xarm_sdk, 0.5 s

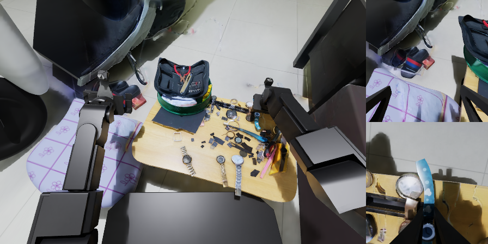R 633 -309 26, 32 -5 -95, -19 -98 -1, 14. L 601 277 163, 84 10 -54, 1 -99 -16, 99. Base. Camera 218 27 626, 51 0 -86, -1 -100 0
right.set_servo_cartesian([633.1, -309.0, 26.3, -179.3, -18.7, -11.0])
right.set_gripper_position(119)
left.set_servo_cartesian([600.8, 277.3, 162.9, -163.8, -55.7, -12.8])
left.set_gripper_position(844)
base.move(0.0, 0.0, 0.0)

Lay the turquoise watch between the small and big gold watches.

right.set_servo_cartesian([635.6, -309.5, 41.0, -179.2, -19.5, -10.8])
right.set_gripper_position(0)
left.set_servo_cartesian([600.8, 277.1, 163.0, -163.8, -55.7, -12.9])
